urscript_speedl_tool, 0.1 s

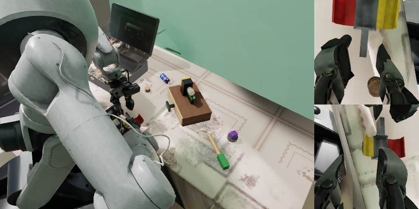R -130 764 577, -32 55 77, 81 -27 53, 39. L -139 803 694, 32 80 -51, -79 -7 -60, 29. Camera 844, 0 74 67, 100 0 0

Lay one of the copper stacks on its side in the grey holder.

speedl(in_tool([-0.037, 0.026, -0.020, 0.08, -0.29, -0.05]), a=5) # right
rq_move(170) # right
speedl(in_tool([-0.040, 0.007, -0.029, 0.11, -0.87, -0.72]), a=5) # left
rq_move(191) # left
